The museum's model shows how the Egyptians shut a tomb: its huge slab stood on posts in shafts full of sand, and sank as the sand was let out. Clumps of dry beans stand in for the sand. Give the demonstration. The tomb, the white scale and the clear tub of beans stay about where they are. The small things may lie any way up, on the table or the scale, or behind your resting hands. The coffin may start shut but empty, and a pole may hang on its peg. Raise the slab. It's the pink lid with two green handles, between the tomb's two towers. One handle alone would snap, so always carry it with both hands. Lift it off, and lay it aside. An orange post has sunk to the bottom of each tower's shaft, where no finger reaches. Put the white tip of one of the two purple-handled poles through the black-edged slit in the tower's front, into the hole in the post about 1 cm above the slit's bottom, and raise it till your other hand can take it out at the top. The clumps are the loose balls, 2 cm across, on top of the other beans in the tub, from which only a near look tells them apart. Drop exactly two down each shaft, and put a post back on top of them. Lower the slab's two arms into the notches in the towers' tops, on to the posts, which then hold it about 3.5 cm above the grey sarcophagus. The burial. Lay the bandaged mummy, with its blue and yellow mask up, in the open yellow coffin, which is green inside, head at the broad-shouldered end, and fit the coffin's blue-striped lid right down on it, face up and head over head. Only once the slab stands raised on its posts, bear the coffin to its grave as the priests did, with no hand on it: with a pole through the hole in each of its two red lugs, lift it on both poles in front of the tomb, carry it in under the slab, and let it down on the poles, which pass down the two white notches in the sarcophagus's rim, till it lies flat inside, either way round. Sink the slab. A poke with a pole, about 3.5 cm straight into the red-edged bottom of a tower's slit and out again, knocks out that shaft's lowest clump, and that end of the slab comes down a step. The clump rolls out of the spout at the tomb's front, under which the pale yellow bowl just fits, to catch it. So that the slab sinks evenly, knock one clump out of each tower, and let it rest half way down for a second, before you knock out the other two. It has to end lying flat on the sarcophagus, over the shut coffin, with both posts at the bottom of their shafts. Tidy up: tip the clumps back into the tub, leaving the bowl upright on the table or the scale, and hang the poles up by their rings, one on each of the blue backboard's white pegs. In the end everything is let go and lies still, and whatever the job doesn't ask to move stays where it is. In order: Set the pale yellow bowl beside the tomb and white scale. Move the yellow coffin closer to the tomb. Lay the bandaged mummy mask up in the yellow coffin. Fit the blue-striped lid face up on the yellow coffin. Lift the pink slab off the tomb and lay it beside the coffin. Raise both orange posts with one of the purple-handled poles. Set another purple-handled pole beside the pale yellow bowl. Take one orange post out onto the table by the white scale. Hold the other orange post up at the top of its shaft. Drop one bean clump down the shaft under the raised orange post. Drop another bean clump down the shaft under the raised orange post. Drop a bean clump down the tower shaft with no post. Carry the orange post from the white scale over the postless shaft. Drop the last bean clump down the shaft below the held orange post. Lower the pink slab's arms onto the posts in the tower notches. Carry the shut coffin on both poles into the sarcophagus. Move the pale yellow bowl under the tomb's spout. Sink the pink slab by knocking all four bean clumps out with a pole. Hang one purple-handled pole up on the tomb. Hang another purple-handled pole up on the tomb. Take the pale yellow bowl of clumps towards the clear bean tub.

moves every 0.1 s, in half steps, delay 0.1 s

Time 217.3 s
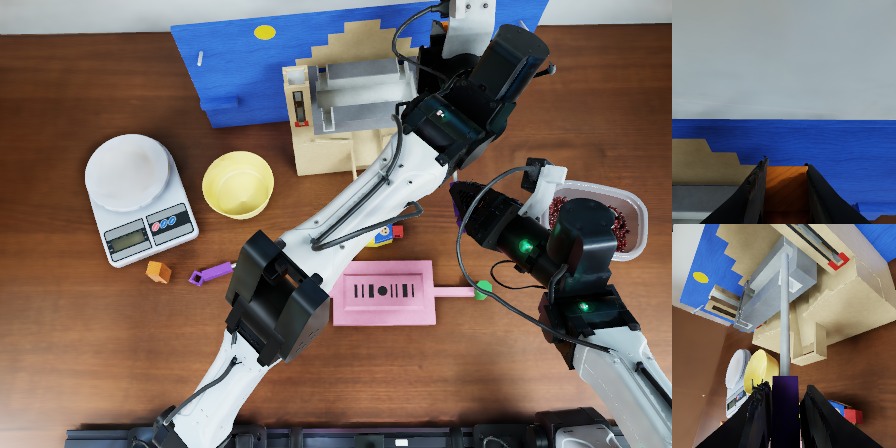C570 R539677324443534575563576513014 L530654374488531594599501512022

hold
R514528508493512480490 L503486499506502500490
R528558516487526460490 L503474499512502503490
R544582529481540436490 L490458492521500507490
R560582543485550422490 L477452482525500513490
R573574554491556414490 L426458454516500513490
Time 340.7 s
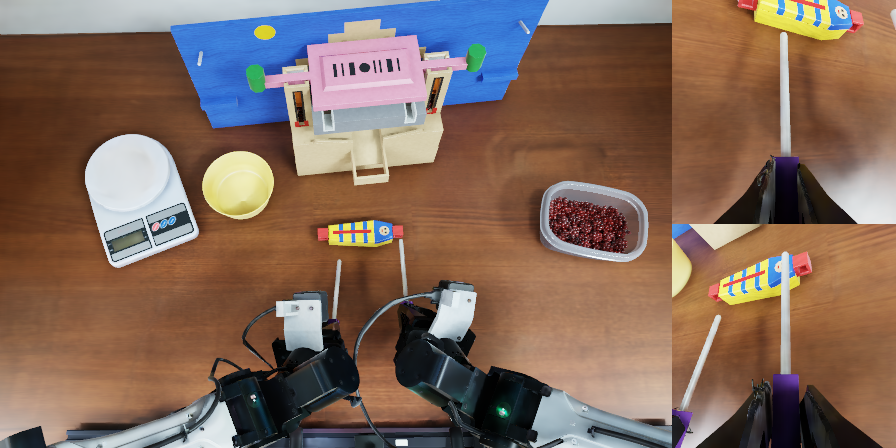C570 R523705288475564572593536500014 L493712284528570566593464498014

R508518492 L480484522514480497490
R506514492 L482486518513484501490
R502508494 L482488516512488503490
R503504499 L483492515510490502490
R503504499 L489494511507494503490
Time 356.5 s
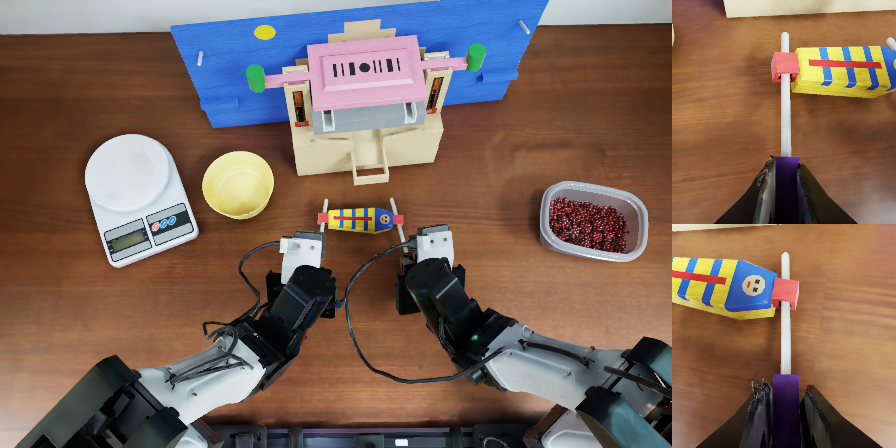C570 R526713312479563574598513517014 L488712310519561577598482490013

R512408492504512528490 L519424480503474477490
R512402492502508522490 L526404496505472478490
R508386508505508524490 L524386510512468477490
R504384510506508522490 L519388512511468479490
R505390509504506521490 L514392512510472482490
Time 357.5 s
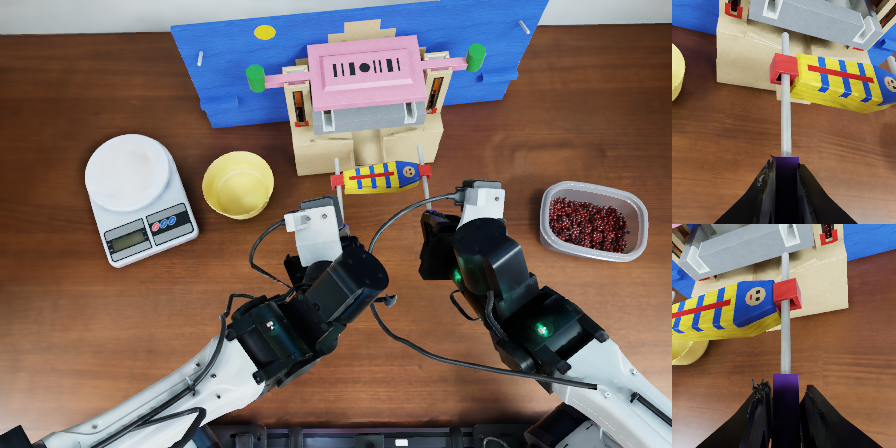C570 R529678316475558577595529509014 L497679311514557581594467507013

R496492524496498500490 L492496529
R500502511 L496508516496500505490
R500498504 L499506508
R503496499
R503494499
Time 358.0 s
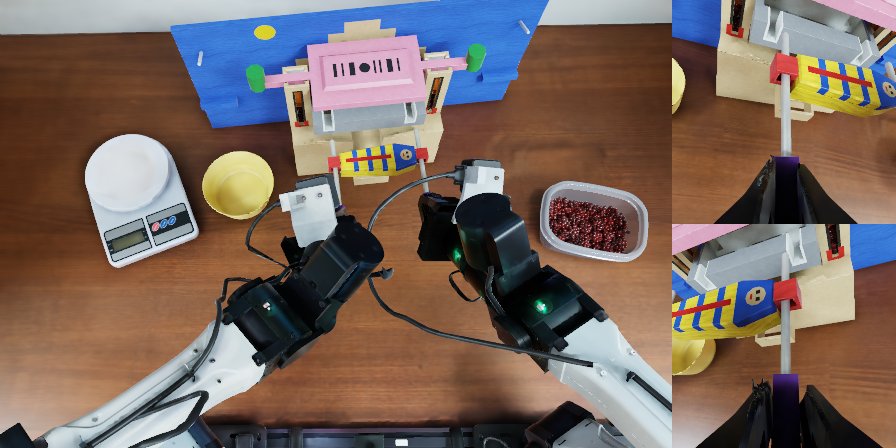C570 R529676320473559576595530510014 L497677315514558581594466508013

R503496499
R503496499
R503496499
R501496498
R500496500
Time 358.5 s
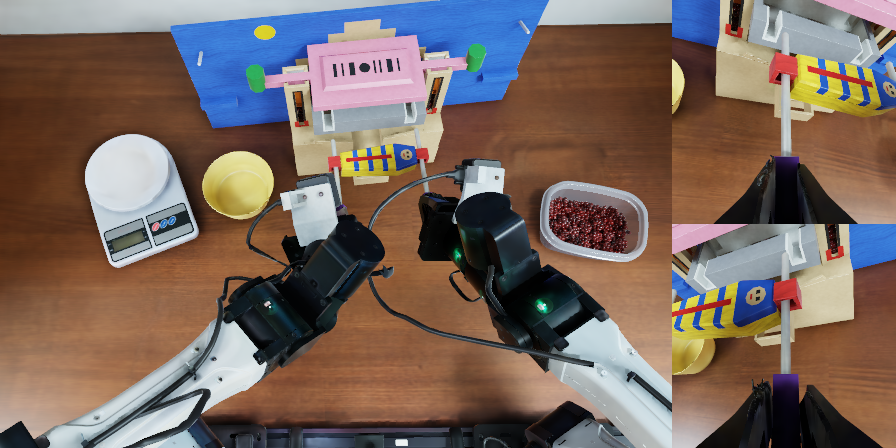C570 R529676320473559576595530510014 L497677316513558580594466508013

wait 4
R500498504 L497500503
R499498508 L496498509
R499496519 L496498520
R499500528 L497496527
R499504532 L498498530
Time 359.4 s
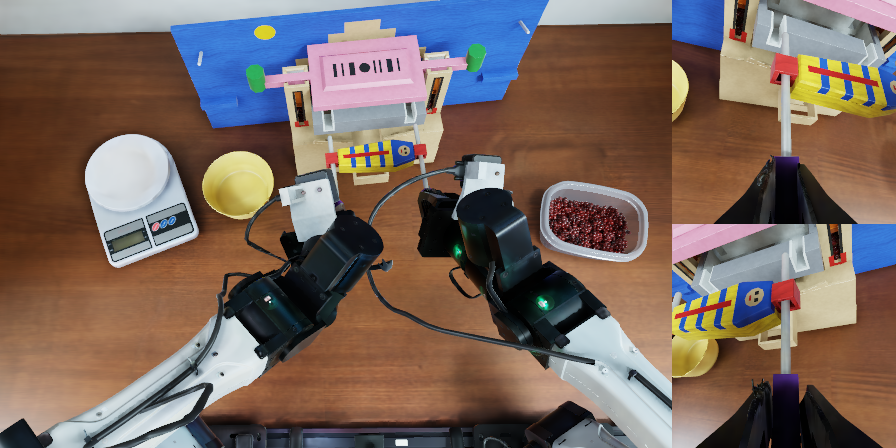C570 R528675322473559576595531510014 L495677318511558580594468510013

R497504533498500499490 L503496529499502497490
R499502528 L503494523
R499500523 L506494518
R500502515 L506496507
R500504511 L507498505
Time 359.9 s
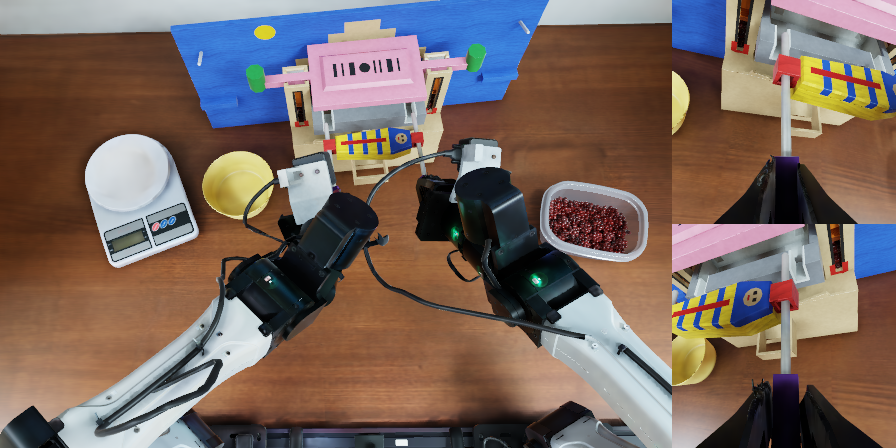C570 R528675326473560575595531510014 L495677322510559580594469511013

R501504507 L508498501
R501504507 L506498502
R501504507 L506498500
R501504507 L506498500
R500504504 L506498500
R499504502 L504500500
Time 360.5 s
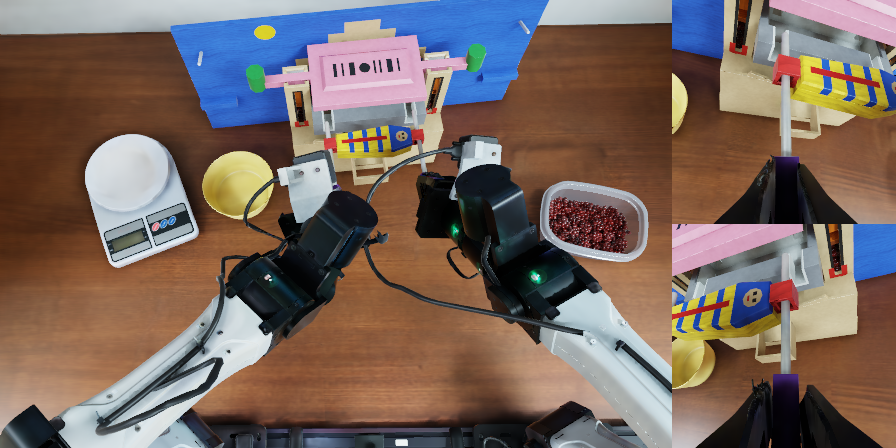C570 R528675327473560576595531510014 L495677323511559580594468510013

hold
hold
hold
hold
hold
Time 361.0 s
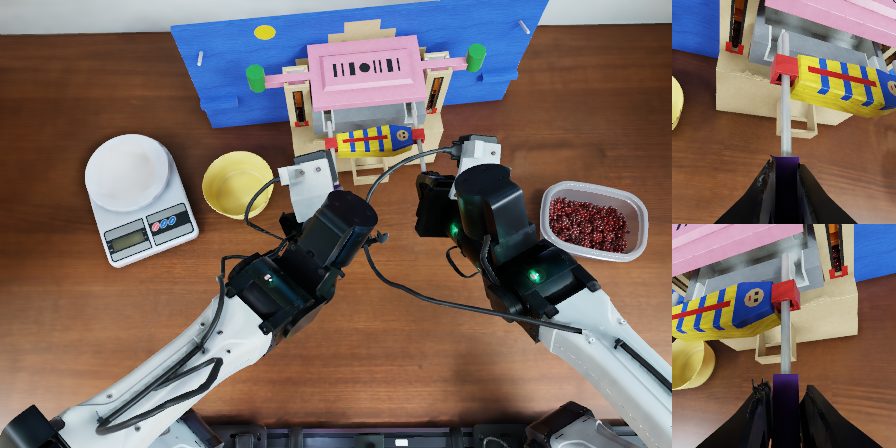C570 R528675327473559576595531510014 L496676323512559580594467510013

R500502504 L498500504
R499502508 L498500510
R499502519 L498500521
R497496529 L497500529
R496492535 L499496534
R496490535 L499492534
R496492535 L501492535
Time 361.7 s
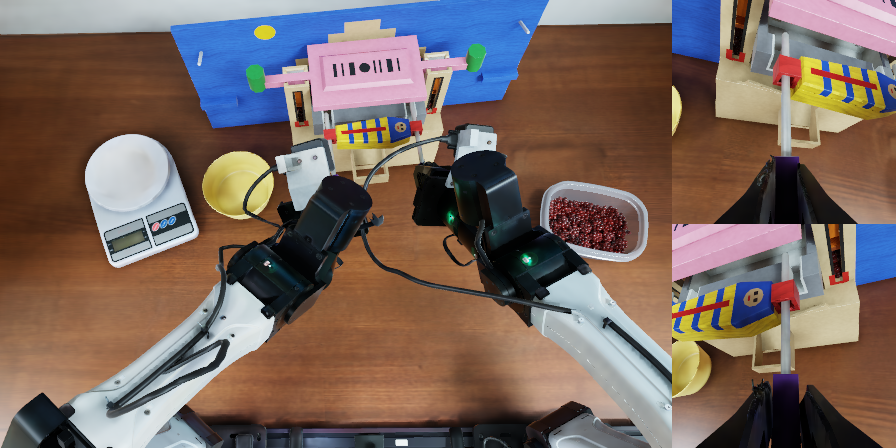C570 R527676332474560575595530509014 L495677328512559580594467511013

R496492535 L501494535
R496492535 L501494535
R494492534 L501496535
R495492539 L501494539
R493494543 L499494543
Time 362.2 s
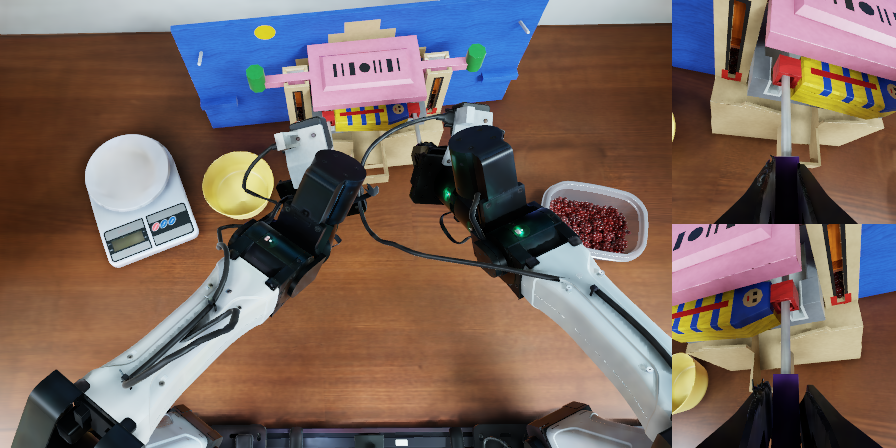C570 R527676339474560575595530509014 L494677335512559580594467511013

R494494545 L499496545503504499490
R494494545 L500496548
R494494545 L501498544
R493494543 L502498542
R495494533 L501496533
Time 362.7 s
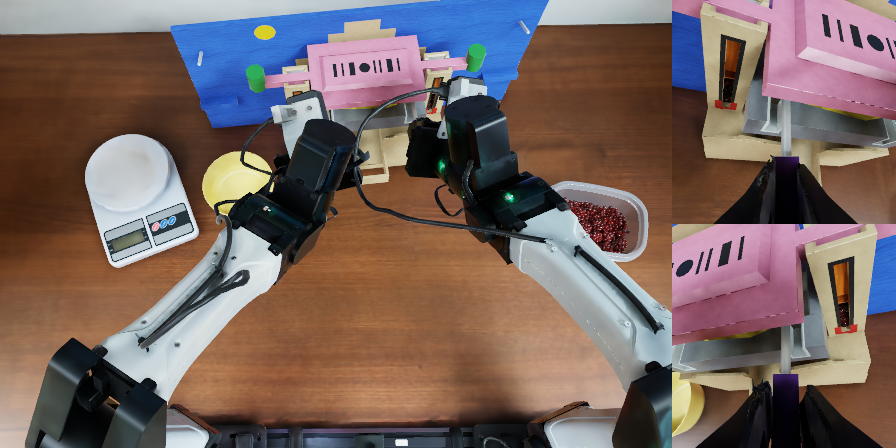C570 R526676348474560576595530509014 L493677344512558580593466511013

R494494524 L503496525
R496494514 L505496513
R497496507 L505496509
R497496503 L505496504
R497496503 L505496504
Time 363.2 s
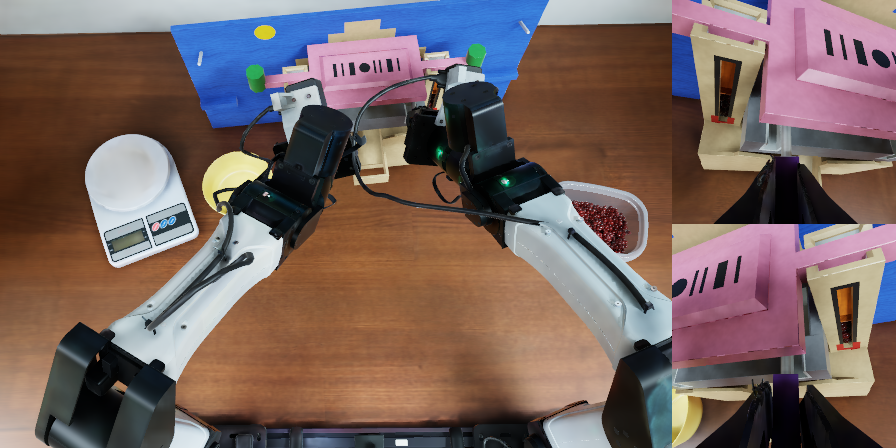C570 R526675352474560576595530509014 L493677348513559580594466510013

R497496503 L505496504
R497496503 L505496504
L503496503
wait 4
R501504498 L500504500
R501508498 L498508499
R500512496 L497512497
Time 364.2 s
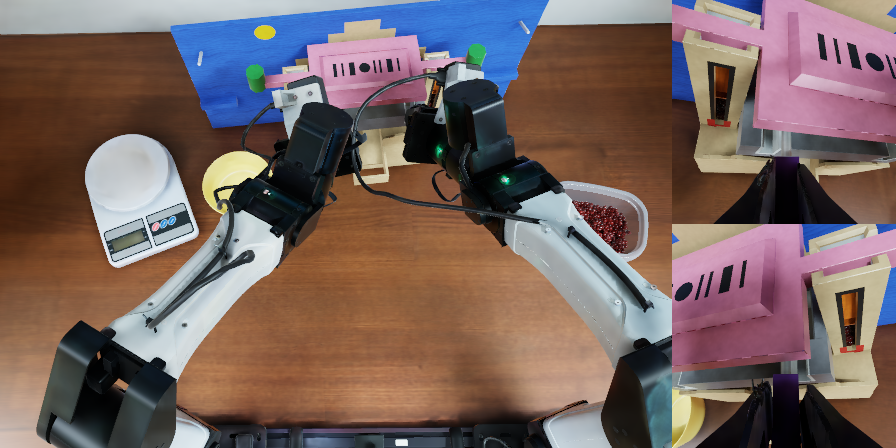C570 R525675353473560576595531509014 L493676348514558580594466509013

R500516494 L496518494497500503490
R501520492 L497520492
R502522490 L497520492
R502522490 L497518492
R502522490 L497518492
R502522490 L497518492
R502522490 L497516492
R502522490 L499516493
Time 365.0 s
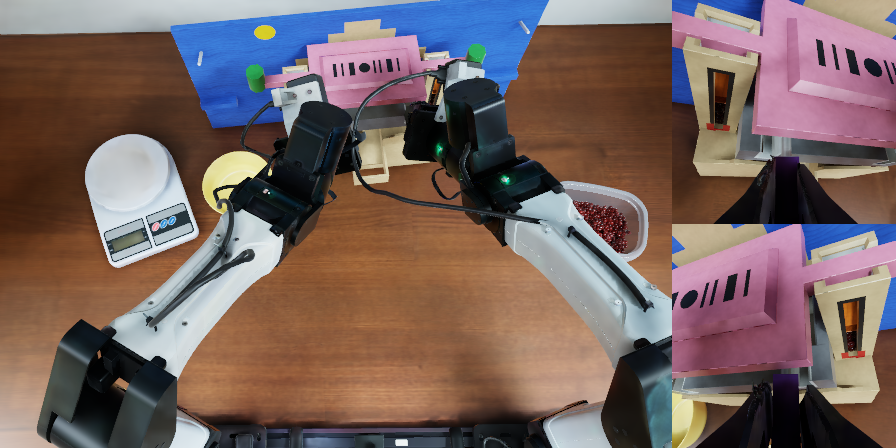C570 R525674353473558577595531510014 L493676349514557581593466509013

R501518492 L499516493
R500510494 L497516492
R499504497 L498514495
L500508496
hold
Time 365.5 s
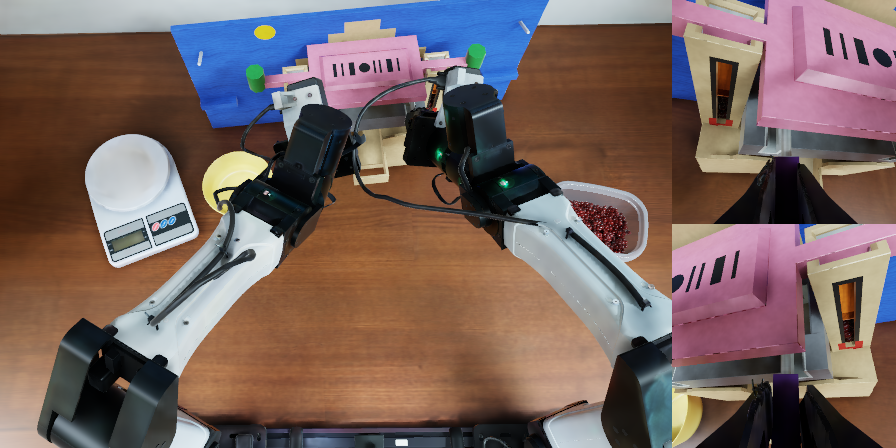C570 R525676352473560576595531509014 L493677348513558580594467509013

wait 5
R500504500 L498502499
R500506500 L498506499
R500512500 L497510501
R500514500 L499512502
R500516500 L501508503
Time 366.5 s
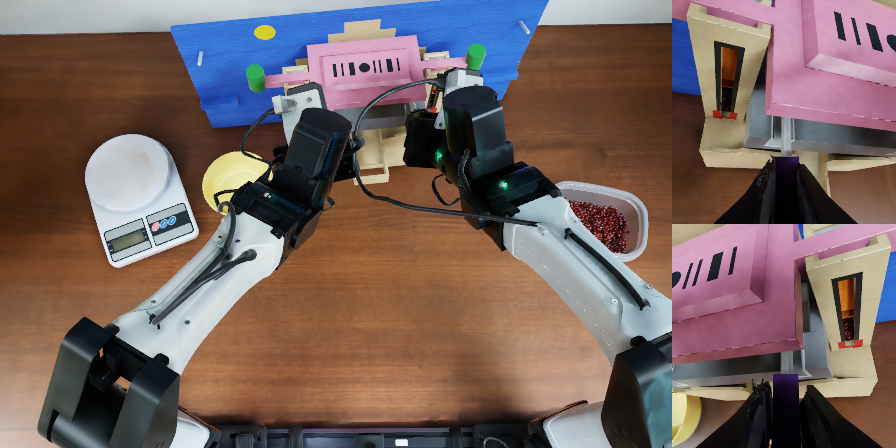C570 R526678352473559576595531509014 L492680347513560579594468509013

R498518499 L502510505
R497520501 L502512505
R499520502 L502510505
R500520500 L503512503
R498520499 L502510505
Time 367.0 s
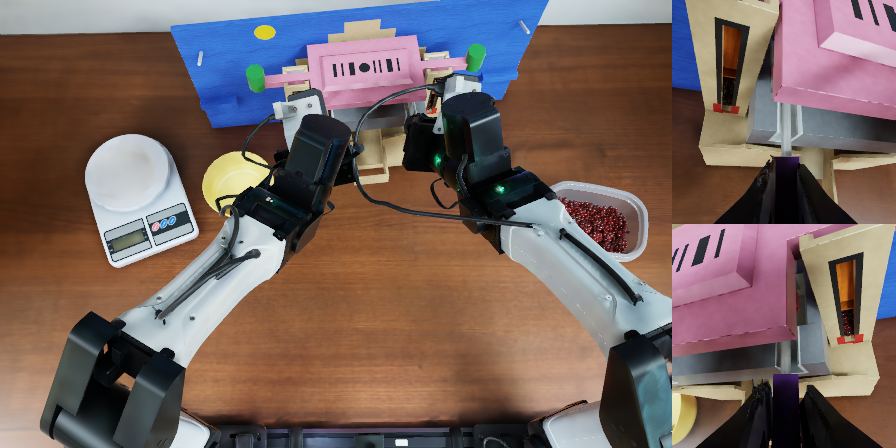C570 R526680352473559576595531509014 L492683347513560579594468510013

R498516499 L500510504
R500514496 L501508498
R499512491 L502504494
R499510491 L502500494
R499504491 L502498494
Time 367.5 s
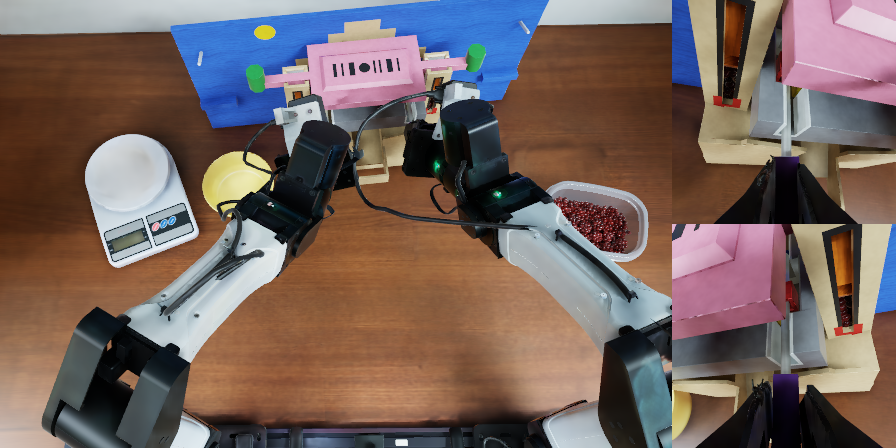C570 R526684351473560575595531509014 L492685347513560579594468509013

R499498493 L502498494
R498496495 L502498494
R498496495 L502496496
R498496495 L502496496
R498496495 L502496496
R498496495 L502496496
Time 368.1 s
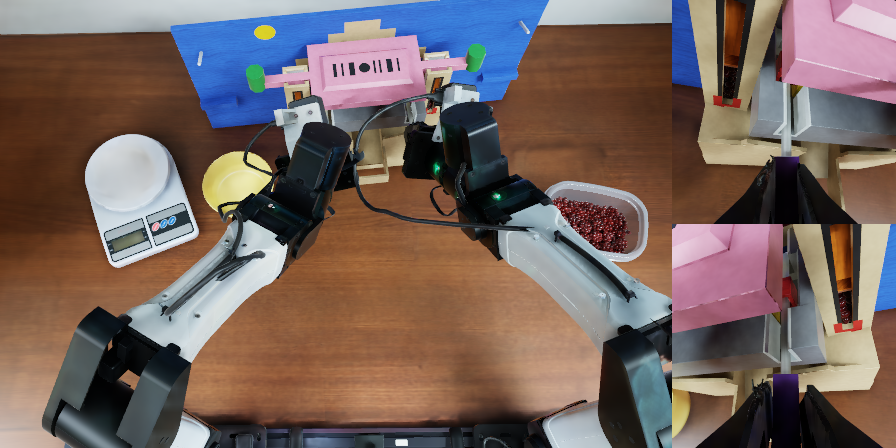C570 R526684351473560576595530509014 L492686347512559580594468510013

R500496496 L502496496
R500496496 L502496496
R501496498 L501496498
hold
hold
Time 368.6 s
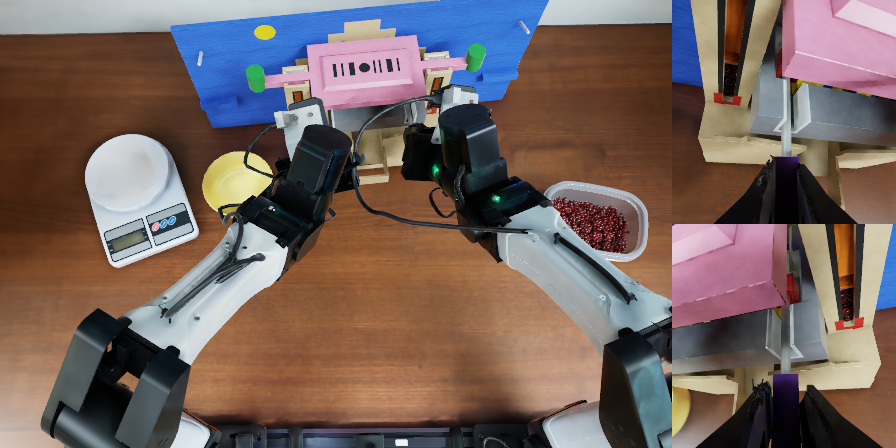C570 R525684350473560576595530509014 L492686346512559580594467510013

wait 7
R502500496 L502496496
R501498492 L501496492
R501500481 L503498482
R503500473 L504498476
R502502468 L503498471
R504502469 L500498470
R504502469 L500498470
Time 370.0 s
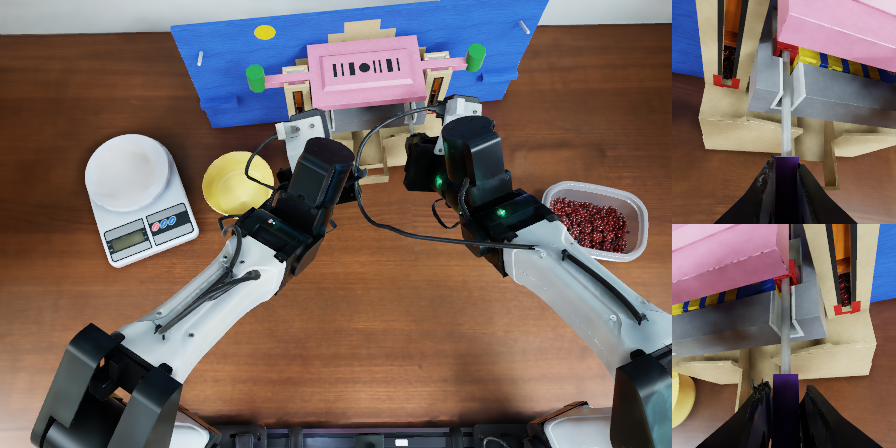C570 R526683345473560575595531510014 L493686341514559579594467509013

R505502467 L500498470
R505502467 L500498463
R505502467 L501498457
R506502455 L501498446
R507502442 L501498440
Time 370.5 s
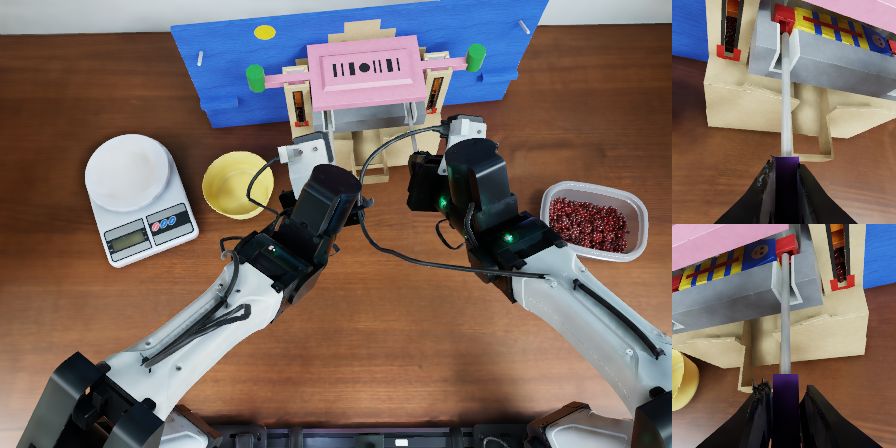C570 R527683338472559576595531510014 L495685333514559579594467508013

R508504434 L501498435
R510504435 L502498434
R509506437 L495510439500492504490
R508506438 L485520448499490508490
R510506456 L461566469494484524490
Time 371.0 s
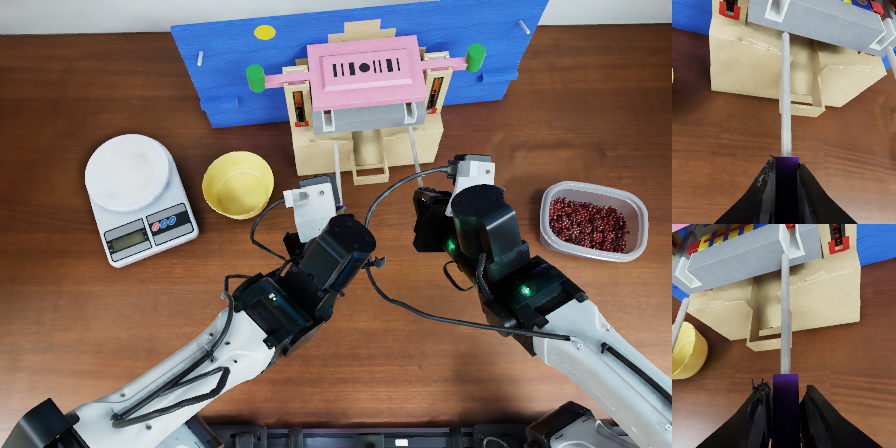C570 R528683323472559576594531511014 L496686318515560579594467507013

R510506472 L441602486493482538490
R507508488 L426632495490480550490
R504512495 L423642498488482554490
R504512500 L439612501493486543490
R504512502 L457582504497490533490
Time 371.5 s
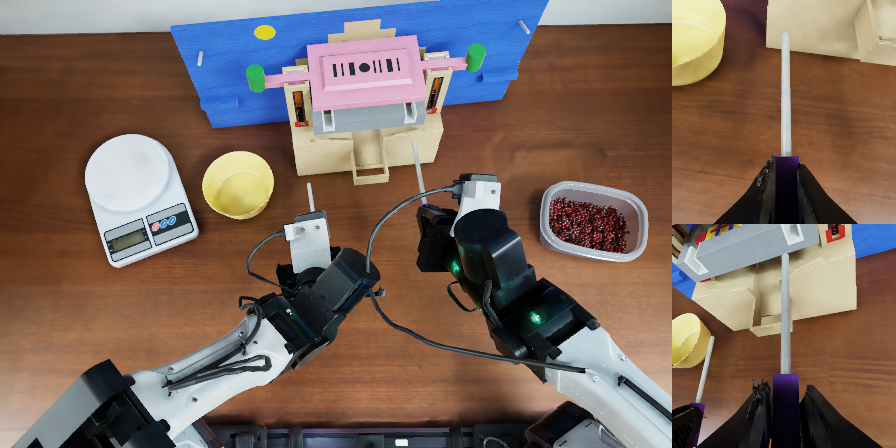C570 R529682318472558576594531511014 L486710312492567574598493517013

R502510501 L473554508500494520490
R502508501 L479546509500496515490
R502508501 L481544505499496513490
R502508501 L482546506499496513490
R502508501 L483536504500496511490
